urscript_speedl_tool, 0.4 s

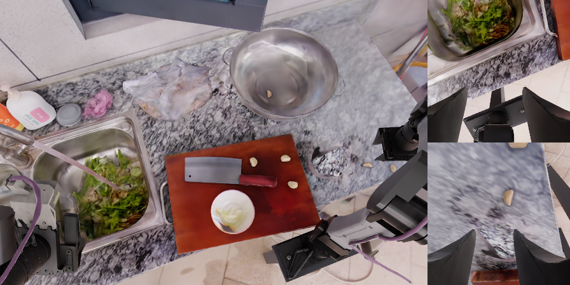R 471 773 304, 21 97 7, -5 8 -100, 44. L -285 587 49, 4 82 58, 100 1 -8, 64. Camera 859, 0 92 39, 100 0 0

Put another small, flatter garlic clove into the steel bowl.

speedl(in_tool([-0.001, 0.002, 0.093, 0.01, 0.01, -0.01]), a=5) # right
rq_move(126) # right
speedl(in_tool([0.000, 0.000, 0.000, 0.00, 0.00, 0.00]), a=5) # left
rq_move(67) # left
